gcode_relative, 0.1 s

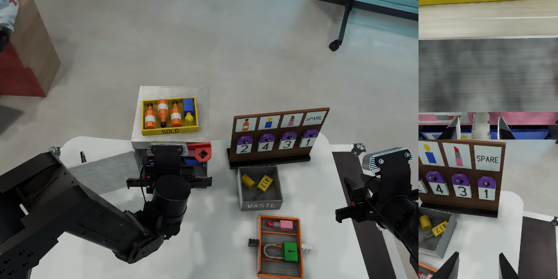R 272 -301 202, 84 18 -51, 21 -98 0, 32. L 383 51 126, 95 -3 -31, -3 -100 0, 30. Camera -28 -5 780, 57 -3 -82, -4 -100 1

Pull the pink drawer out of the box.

T1 G91 G1 X0.0 Y0.0 Z0.0 A0.0 B0.0 C0.0 S30.2
T2 G91 G1 X0.1 Y2.3 Z0.0 A0.0 B0.1 C0.8 S30.5
